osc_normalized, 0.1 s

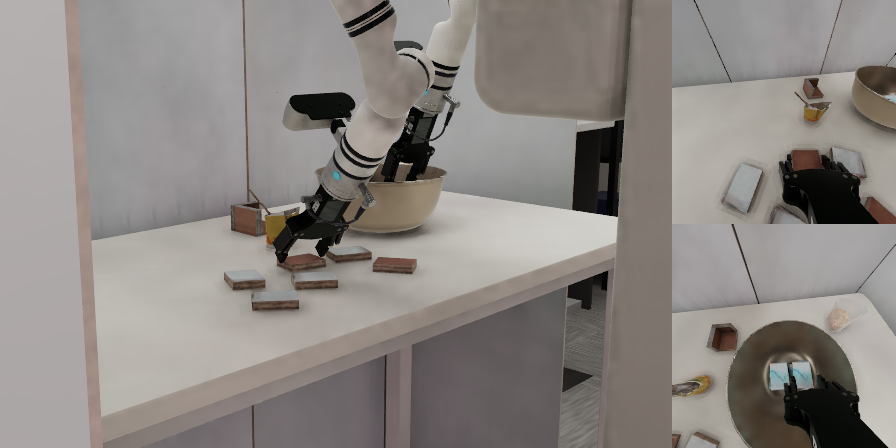R 457 -258 82, 40 -4 -91, -11 -99 0, 46. L 376 48 28, 65 -13 -75, -21 -98 -1, 61. Camera -524 913 326, 68 -70 -21, -72 -70 0

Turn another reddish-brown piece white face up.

[0.000, 0.000, 0.000, 0.000, 0.000, 0.000, -0.45, 0.000, 0.001, -0.013, 0.000, 0.000, 0.000, -0.99]
